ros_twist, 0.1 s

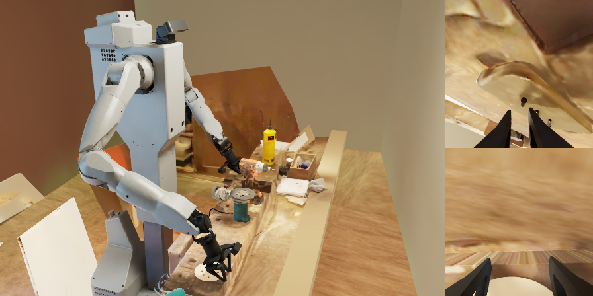R 558 -510 15, 47 2 -88, -1 -100 -3, 56. L 352 333 41, 46 24 -86, -78 57 -26, 17. Camera 955 -1660 944, -32 88 -34, 94 34 0

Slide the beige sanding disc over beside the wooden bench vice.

right_twist: {linear: {x: -0.002, y: 0.011, z: -0.003}, angular: {x: 0.00, y: 0.09, z: 0.02}}
right_gripper: {position: 0.056}
left_twist: {linear: {x: 0.000, y: 0.000, z: 0.000}, angular: {x: 0.00, y: 0.00, z: 0.00}}
left_gripper: {position: 0.018}
